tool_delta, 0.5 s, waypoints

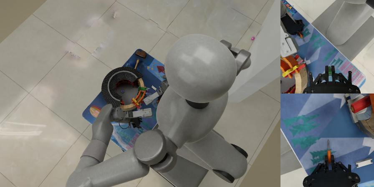R 123 1418 404, -14 98 -10, -56 0 83, 7. L -5 1265 243, 49 87 8, 16 0 -99, 7. Camera 1431, 0 95 30, 100 0 0

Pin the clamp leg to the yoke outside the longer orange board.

R471567420514542478493 L557377543506500491493
